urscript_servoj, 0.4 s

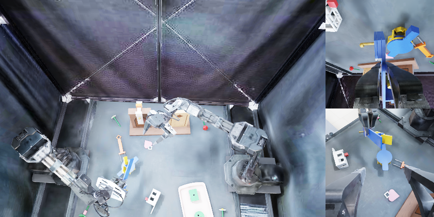R joints -31 13 -9 55 74 -88, 91 30 290, -57 59 -57, 70 71 5, 60. L joints -37 -5 33 38 64 58, -81 147 149, 42 -37 -83, 42 89 -18, 4. Camera -240 -37 1267, 44 1 -90, 4 -100 1
servoj([-0.5406, 0.2216, -0.1599, 0.9679, 1.2988, -1.5301]) # right
rq_move(8) # right
servoj([-0.6375, -0.0855, 0.5738, 0.6584, 1.1226, 1.0114]) # left
rq_move(237) # left

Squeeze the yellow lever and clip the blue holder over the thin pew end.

servoj([-0.4969, 0.2382, -0.2059, 0.9210, 1.3522, -1.5113]) # right
servoj([-0.5788, -0.0489, 0.5549, 0.9319, 1.1820, 1.2708]) # left
rq_move(255) # left
